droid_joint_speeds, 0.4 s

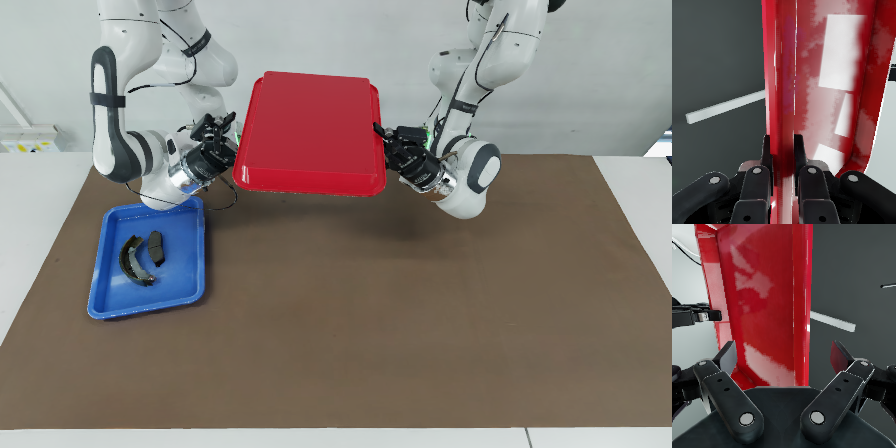R joints -14 6 11 -140 112 59 130, 457 -169 364, 2 79 62, 1 -62 79, 88. L joints -4 10 -14 -133 -123 65 -129, 474 67 375, -1 -76 66, -1 -66 -76, 15. Camera 1053 -28 861, -59 3 -80, 2 100 2

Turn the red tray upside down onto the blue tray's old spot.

[-0.10, 0.03, -0.18, 0.01, -0.20, -0.16, 0.05, 0.00, 0.13, -0.23, 0.19, -0.13, 0.10, -0.16, -0.25, 1.00]
